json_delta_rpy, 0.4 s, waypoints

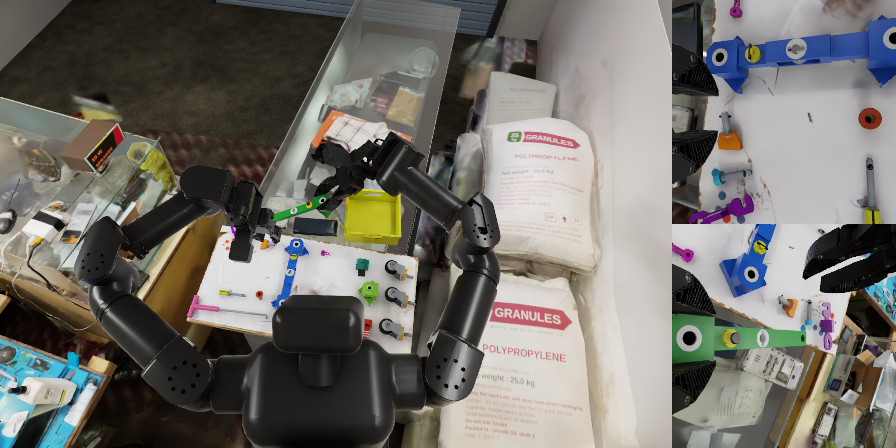R 552 1 126, -6 63 -77, 99 15 5, 40. L 440 150 104, 19 -12 -97, 18 98 -8, 31. Camera -159 -7 1091, 55 -3 -84, -2 -100 3

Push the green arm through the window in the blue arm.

{"right": {"position": {"x": -101.7, "y": -12.8, "z": 49.4}, "rotation": {"roll": -8.4, "pitch": 2.4, "yaw": 26.6}, "grip": 0.00}, "left": {"position": {"x": -71.0, "y": -111.8, "z": 74.1}, "rotation": {"roll": -3.7, "pitch": -11.9, "yaw": -21.8}, "grip": 0.32}}
